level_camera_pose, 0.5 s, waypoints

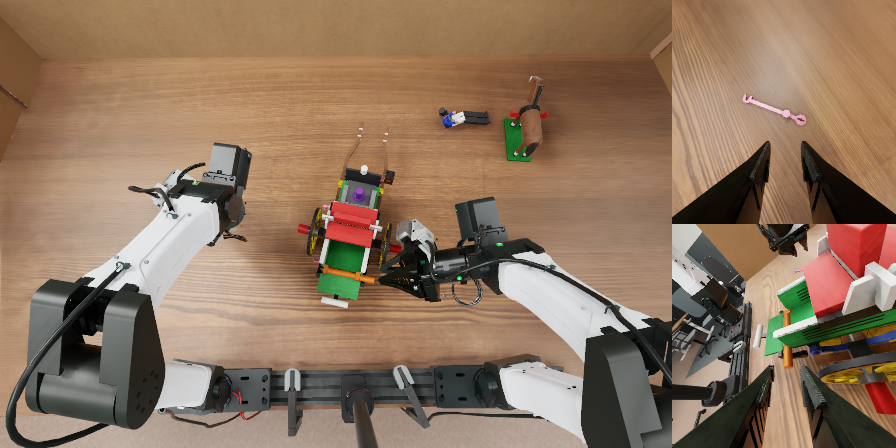R 89 683 137, -90 44 -5, 20 51 84, 30. L -260 706 258, -48 84 26, 49 1 87, 33. Camera 791, 0 95 32, 100 0 0
R522671284410544495520551584030 L435677314452584526549501587033

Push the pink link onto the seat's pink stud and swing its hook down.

R522671284410544495520551584031 L432682316453585524547500589032
